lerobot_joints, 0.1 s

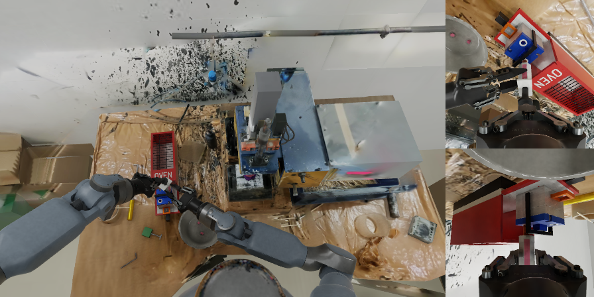R joints -34 67 -35 107 -144 22 -17, 451 201 139, 61 74 -27, -77 64 0, 26. L joints 82 26 -35 -121 86 -20 -9, 453 208 212, 46 -46 -76, 71 70 0, 0. Camera 48 24 1187, 47 -3 -88, -5 -100 1
{"right_j1.pos": -34.2, "right_j2.pos": 67.4, "right_j3.pos": -35.3, "right_j4.pos": 107.5, "right_j5.pos": -143.6, "right_j6.pos": 21.8, "right_j7.pos": -17.0, "right_grip.pos": 25, "left_j1.pos": 81.8, "left_j2.pos": 26.0, "left_j3.pos": -35.1, "left_j4.pos": -121.4, "left_j5.pos": 86.0, "left_j6.pos": -20.4, "left_j7.pos": -8.9, "left_grip.pos": 0}

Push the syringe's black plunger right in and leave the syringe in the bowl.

{"right_j1.pos": -34.2, "right_j2.pos": 67.4, "right_j3.pos": -35.3, "right_j4.pos": 107.5, "right_j5.pos": -143.6, "right_j6.pos": 21.8, "right_j7.pos": -17.0, "right_grip.pos": 0, "left_j1.pos": 83.2, "left_j2.pos": 26.0, "left_j3.pos": -35.3, "left_j4.pos": -121.3, "left_j5.pos": 86.3, "left_j6.pos": -19.9, "left_j7.pos": -8.5, "left_grip.pos": 0}
